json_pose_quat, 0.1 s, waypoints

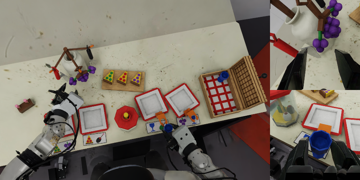R 166 -161 71, 78 39 -49, 45 -89 0, 30. L 356 140 110, 86 -30 -41, -50 -61 -61, 39. Camera 68 -26 935, 28 -6 -96, -20 -98 0
{"right": {"position": [0.166, -0.161, 0.071], "rotation": [0.114, -0.840, -0.200, -0.491], "gripper": 0.030}, "left": {"position": [0.356, 0.140, 0.110], "rotation": [0.109, -0.722, 0.425, -0.534], "gripper": 0.039}}

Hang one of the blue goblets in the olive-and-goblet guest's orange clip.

{"right": {"position": [0.172, -0.158, 0.071], "rotation": [0.150, -0.823, -0.266, -0.478], "gripper": 0.025}, "left": {"rotation": [0.107, -0.721, 0.427, -0.535], "gripper": 0.042}}
